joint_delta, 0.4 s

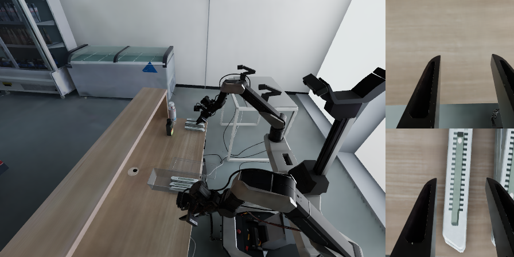R joints -24 142 -76 -22 18 -17, 498 -516 81, 65 1 -76, 0 -100 -1, 31. L joints -18 133 -64 -31 12 -9, 500 204 136, 71 -4 -70, -6 -100 0, 33. Camera 422 538 864, 8 -78 -62, -99 -11 0

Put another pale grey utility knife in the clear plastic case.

R505520528443483522501 L500500500500500500501
